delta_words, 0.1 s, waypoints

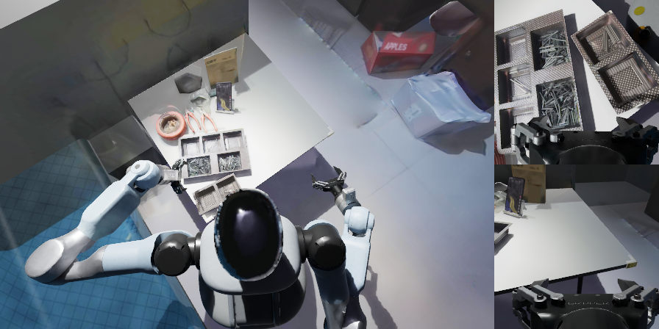R 316 1130 330, -24 56 80, 95 -4 32, 104. L -277 1147 306, 27 94 23, -4 25 -97, 104. Camera 1281, -1 95 30, 100 1 0

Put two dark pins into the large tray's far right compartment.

L right 73 down 16 near 3 tipnear 6 cw 34 tipleft 15
